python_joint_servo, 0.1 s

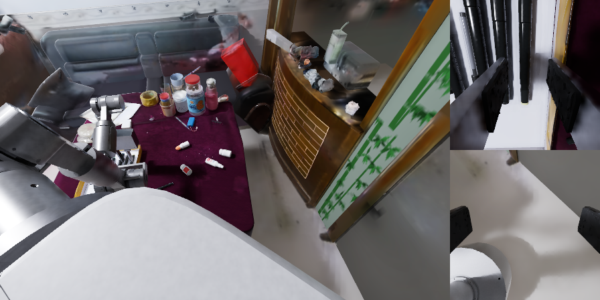R joints 90 -81 -85 -108 10 83 -1, 361 -370 52, 43 1 -90, -2 -100 -1, 94. L joints -106 -72 47 -83 -2 107 6, 308 792 73, 0 0 -100, 63 -78 0, 32. Torso joints 343. Base. Head 34 49. Camera 50 36 870, 54 38 -75, 57 -82 -1
right.servo_j([1.568, -1.417, -1.488, -1.882, 0.181, 1.444, -0.010])
right.gripper.move(0.094)
left.servo_j([-1.848, -1.255, 0.825, -1.455, -0.037, 1.871, 0.103])
left.gripper.move(0.032)
torso.move(0.343)
base.move(0.000, 0.000, 0.000)
head.move(0.601, 0.848)

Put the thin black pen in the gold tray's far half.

left.servo_j([-1.845, -1.255, 0.835, -1.465, -0.037, 1.873, 0.109])
